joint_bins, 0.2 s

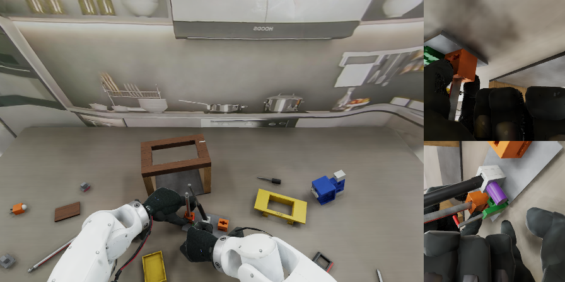R joints -79 -65 40 -94 -140 -28 -8, 387 24 24, 38 -9 -92, -37 -93 -7, 22, tips -19 -133 176, -18 -168 177, -15 -132 119, 0 -126 108, 13 -127 98. L joints 86 -80 -81 -78 82 -34 -8, 462 64 35, -16 -72 -68, 98 -20 -2, 21, tips -8 139 188, -8 170 181, -9 142 118, 2 139 106, 16 129 87. Camera 96 -6 694, 72 1 -69, 3 -100 1

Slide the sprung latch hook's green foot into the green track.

127 128 128 126 128 128 129 66 128 128 128 128 128 128 128 128 128 128 128 128 128 128 128 128 128 128 128 128 128 128 36 128 128 128 128 128 128 128 128 128 128 128 128 128 128 128
